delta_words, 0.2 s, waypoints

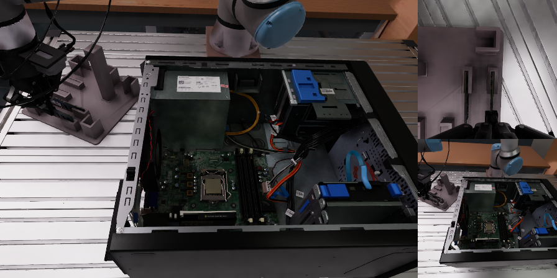R -329 447 424, -7 100 3, -41 0 -91, 3. Camera 493, 4 79 62, 100 -5 0

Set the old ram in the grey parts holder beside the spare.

R down 3 tipaway 0 close 2
